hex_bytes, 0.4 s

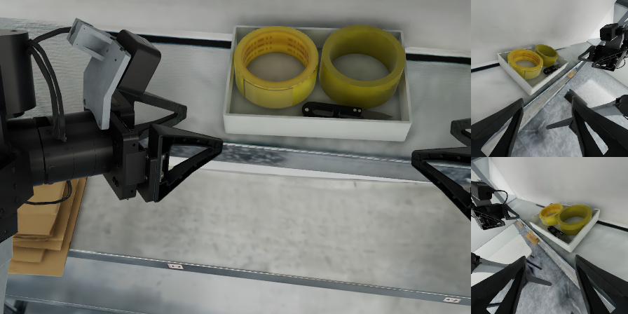R 176 423 266, -73 38 58, 69 33 65, 72. L -64 424 293, 83 39 40, 53 -33 -78, 73. Camera 899, -4 85 52, 100 5 0

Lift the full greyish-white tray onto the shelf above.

done
